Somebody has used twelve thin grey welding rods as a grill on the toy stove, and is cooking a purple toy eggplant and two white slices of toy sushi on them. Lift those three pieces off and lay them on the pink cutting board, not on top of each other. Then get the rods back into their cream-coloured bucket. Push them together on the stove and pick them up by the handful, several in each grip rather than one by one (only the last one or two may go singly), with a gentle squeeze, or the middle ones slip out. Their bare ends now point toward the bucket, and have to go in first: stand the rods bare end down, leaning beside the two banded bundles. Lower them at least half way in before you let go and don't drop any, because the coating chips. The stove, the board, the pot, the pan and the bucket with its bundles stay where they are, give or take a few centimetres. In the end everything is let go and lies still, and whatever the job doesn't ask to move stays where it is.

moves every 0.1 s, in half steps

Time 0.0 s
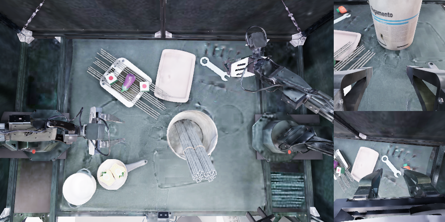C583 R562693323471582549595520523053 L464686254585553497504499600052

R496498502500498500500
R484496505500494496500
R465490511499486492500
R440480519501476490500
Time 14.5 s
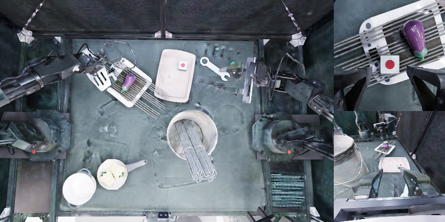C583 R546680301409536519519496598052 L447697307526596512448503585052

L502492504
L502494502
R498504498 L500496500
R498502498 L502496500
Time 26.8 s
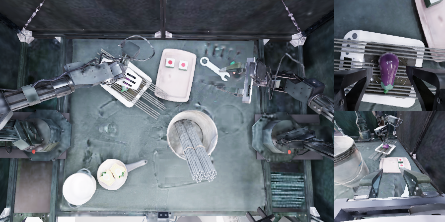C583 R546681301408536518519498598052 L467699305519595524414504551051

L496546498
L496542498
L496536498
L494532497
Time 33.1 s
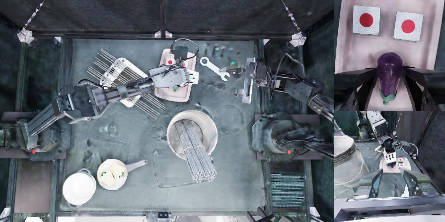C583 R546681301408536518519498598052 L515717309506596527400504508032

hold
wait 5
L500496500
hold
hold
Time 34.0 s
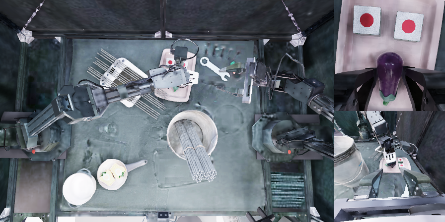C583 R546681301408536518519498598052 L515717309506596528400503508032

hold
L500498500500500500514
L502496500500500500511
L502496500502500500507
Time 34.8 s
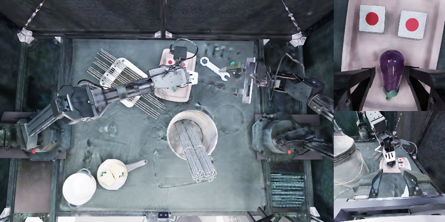C583 R546681301408536518519498598052 L513713308503596527400501507042

L439392507497476494500
L417402511495470493500
L406420516493466493500
L408446514492468495500
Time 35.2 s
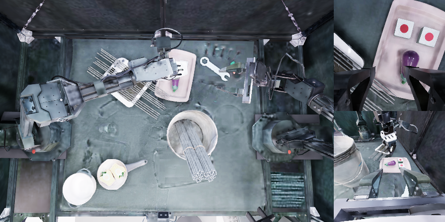C583 R546681301408536518519498598052 L500697309502597524401505489042

L415460511494472495500
L421476509494474497500
L421484507494472497500
L419494509492470497500
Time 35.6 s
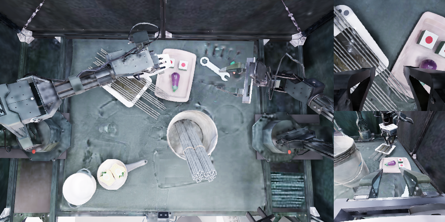C583 R546681301408536518519498598052 L486693310500598521404506473042

L417502509492470497500
L417508509494472495500
L417514509494472497500
L419518507492472497500
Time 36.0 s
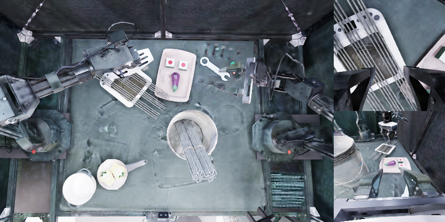C583 R546681301408536518519498598052 L472693311500599517410507456042

L421524507492472497500
L419526507492472497500
L419528505492472497500
L419528505492472497500
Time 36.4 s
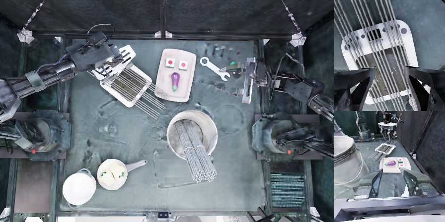C583 R546681301408536518519498598052 L459696312500599513419508442042

L421528505492472499500
L421528505492472499500
L421530503492472499500
L446522503494482499500
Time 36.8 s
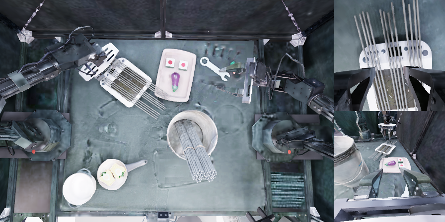C583 R546681301408536518519498598052 L446699313500599510429507430042

L454522500494484499500
L456522500494484499500
L454522500492484499500
L460520502494486501500
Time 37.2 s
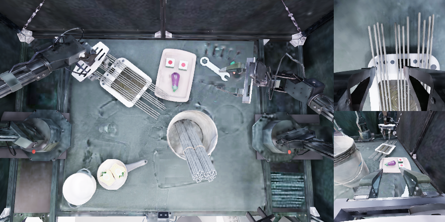C583 R546681301408536518519498598052 L439701313500600508436506423042

L468518499494490501500
L474518498494492501500
L474516498494492501500
L476516500496492502500
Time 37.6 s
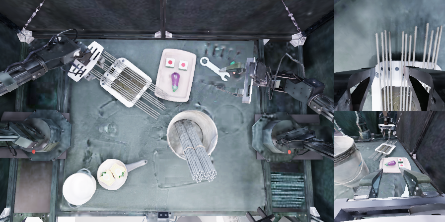C583 R546681301408536518519498598052 L435702314500600507440506420042

L478516500496494502500
L478516500496494502500
L478516498496494502500
L484514499496496502500
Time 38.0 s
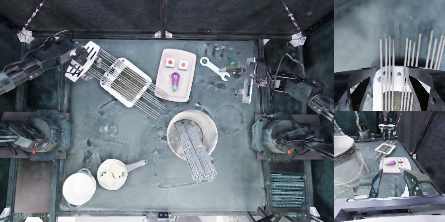C583 R546681301408536518519498598052 L432703314500600506442506418042

L490512497
L494512497
L494512497
L494512497
L492512497
L494510497
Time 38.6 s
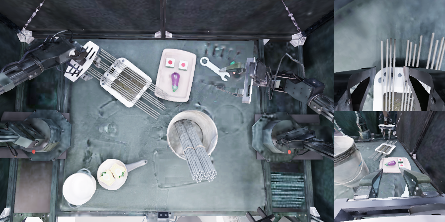C583 R546681301408536518519498598052 L432703314500600506443505418042

L496510498
L498506498
L498504498
hold
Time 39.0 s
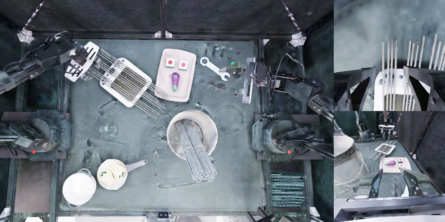C583 R546681301408536518519498598052 L431704314500600505443504418042

hold
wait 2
L500512500
L498522498
L498528498
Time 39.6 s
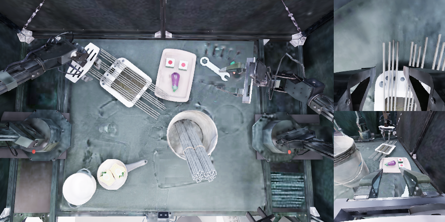C583 R546681301408536518519498598052 L431707313500600505443504418042

L500524498
L500520498
L500518498
L498518498
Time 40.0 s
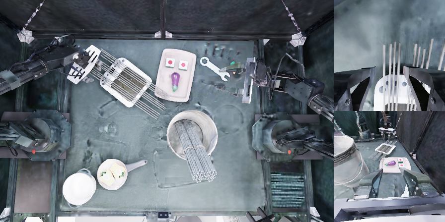C583 R546681301408536518519498598052 L431710313500600505443504418042

L500516498
L498514498
L500508498
hold
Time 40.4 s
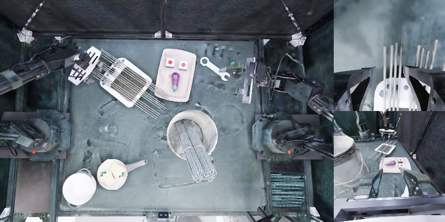C583 R546681301408536518519498598052 L431712313500600505443504418042

hold
hold
L500500500500500500494
L500500500500500500494
L500500500500500500488
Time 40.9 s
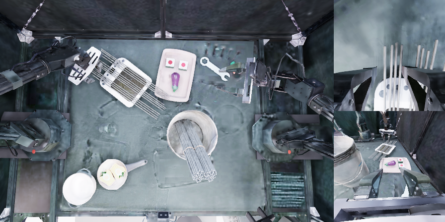C583 R546681301408536518519498598052 L431713313500600505443504418036

L500500500500500500488
L500500500500500500488
L500500500500500500488
L500500500500500500488
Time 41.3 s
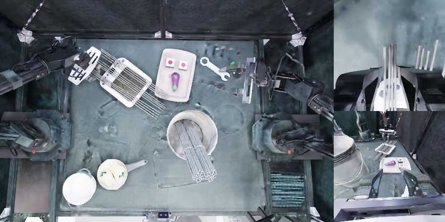C583 R546681301408536518519498598052 L431713313500600505443504418019

L500500500500500500489
L500500500500500500491
L500500500500500500493
L500500500500500500493
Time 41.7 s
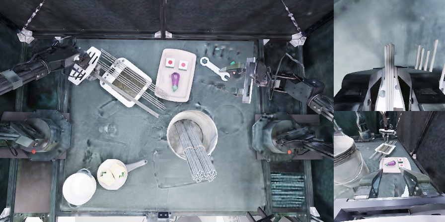C583 R546681301408536518519498598052 L431713313500600505443504418012

L500500500500500500495
L500500500500500500504
hold
hold
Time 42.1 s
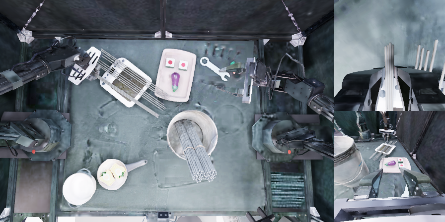C583 R546681301408536518519498598052 L431713313500600505443504418012

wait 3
L504468504502502500500
L505438507506502501500
L518398522518508504500
L531372533530514505500
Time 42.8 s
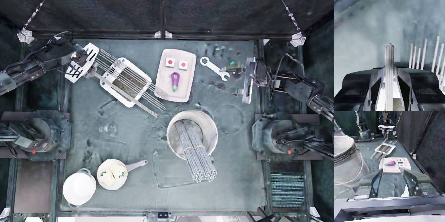C583 R546681301408536518519498598052 L431703314497600509441505419012

L541362534538520505500
L543360532542520504500
L546364528544522502500
L546366524546522500500
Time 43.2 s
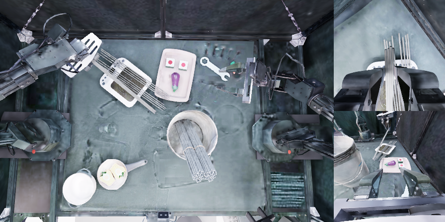C583 R546681301408536518519498598052 L438681318495595532431520430012

L548366520546524498500
L549364516546524498500
L549364510544524498500
L552364507544524498500
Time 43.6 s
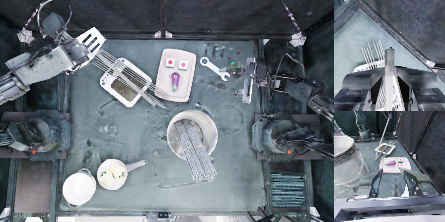C583 R546681301408536518519498598052 L446661319501584554422534448012

L552364499545524496500
L553366495545526496500
L555366489544526498500
L554368485542528498500
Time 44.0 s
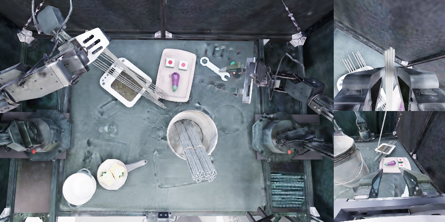C583 R546681301408536518519498598052 L455642317510569572415544470012

L556368479542530498500
L554370475542528498500
L553372471542528500500
L555374467542530500500
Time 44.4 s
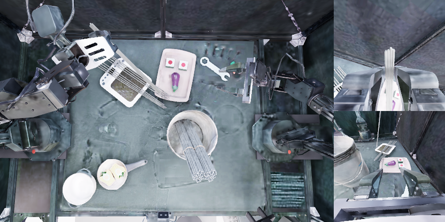C583 R546681301408536518519498598052 L464622312523551583412546497012

L556380461540532500500
L556382457540532502500
L559388451538532501500
L559390449538532501500
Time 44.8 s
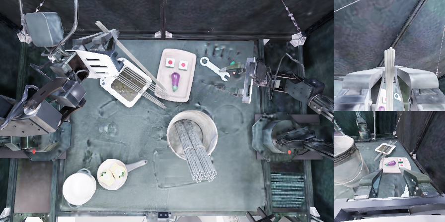C583 R546681301408536518519498598052 L473605303539533586412542524012

L561396441538532501500
L562402433538532501500
L558420433532532501500
L552432436528530498500
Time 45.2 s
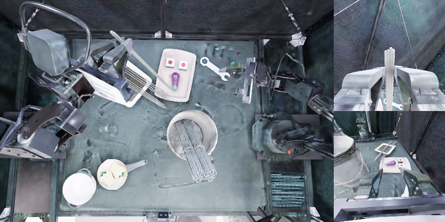C583 R546681301408536518519498598052 L483593292555518582418533548012

L547444440526530498500
L548450438524530498500
L548454434524530498500
L550460430522528498500
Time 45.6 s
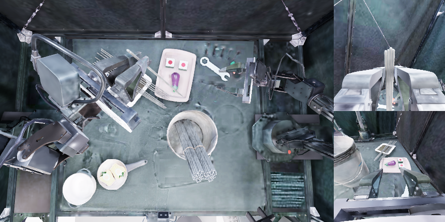C583 R546681301408536518519498598052 L492588282568509573428524565012

L548462430522528498500
L546464430520528498500
L547470428520530500500
L547472428520530500500
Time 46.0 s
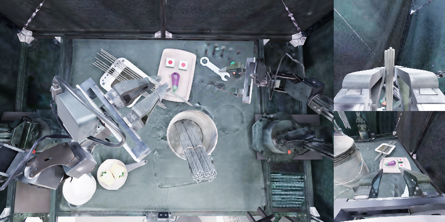C583 R546681301408536518519498598052 L500586270580503561440515578012

L528476452512520497500
L524484456510516497500
L522486458512516497500
L524490454512518499500
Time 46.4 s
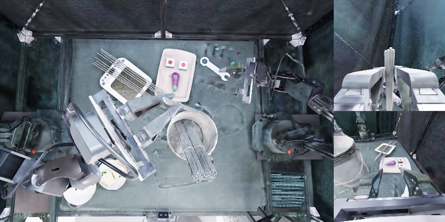C583 R546681301408536518519498598052 L505585263585499552448510585012

L515490465510512499500
L512498473508510499500
L510502477508510499500
L510502477508510499500
